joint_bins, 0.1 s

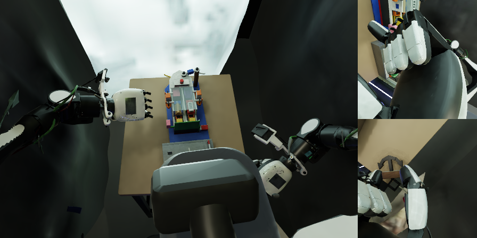R joints -57 -43 57 -101 79 -76, 233 -199 40, 0 -2 -100, 76 -65 1, 32, tips 43 102 66, 46 44 72, 22 75 5, 35 74 -9, 46 75 -28. L joints 23 -44 62 90 -48 25, 432 170 125, -3 -4 -100, 7 -100 4, 26, tips 39 -99 72, 39 -47 74, 22 -73 14, 35 -74 -2, 50 -73 -16. Camera 22 43 765, 51 -3 -86, -4 -100 1

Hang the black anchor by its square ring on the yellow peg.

137 135 115 131 115 141 0 128 128 128 128 128 128 128 128 128 128 128 128 128 128 128 128 128 128 128 128 128 87 128 128 128 128 128 128 128 128 128 128 128 128 128 128 128
